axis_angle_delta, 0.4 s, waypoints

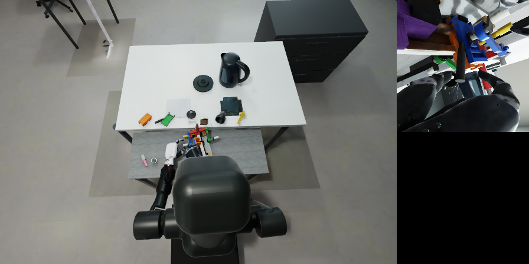R 384 49 53, 81 -29 -52, 47 84 27, 37, tips -2 97 167, -4 155 182, -10 98 117, -31 99 119, -48 100 120. L 438 128 -16, 50 -63 -60, 84 16 52, 40, tips -7 109 158, -6 172 168, 8 110 110, 33 113 109, 41 114 111. Camera 40 24 1092, 40 1 -92, -2 -100 -2

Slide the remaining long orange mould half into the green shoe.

right position: -0.3 0.2 0.2; rotation: 0.02 0.47 0.88 0.7; gripper: 4.4; thumb: 0.0 0.0 0.0; index: 0.0 0.0 0.0
left position: -0.8 0.9 0.4; rotation: 0.32 0.94 -0.07 0.9; gripper: 4.6; thumb: 0.0 0.0 0.0; index: 0.0 0.0 0.0
